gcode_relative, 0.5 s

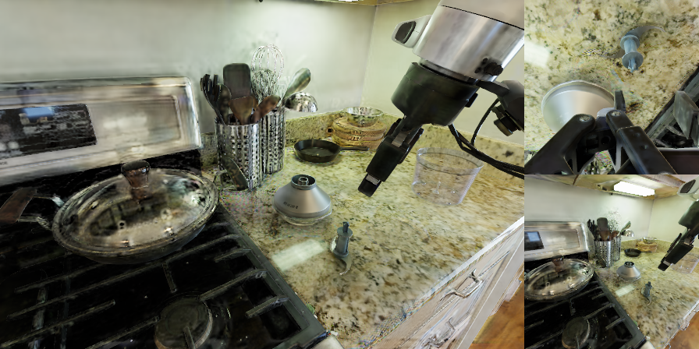R 415 198 168, 28 13 -95, -43 90 0, 44. Camera 193 502 355, 79 -41 -46, -47 -88 0

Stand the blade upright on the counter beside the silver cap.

G91 G1 X0.3 Y0.0 Z0.0
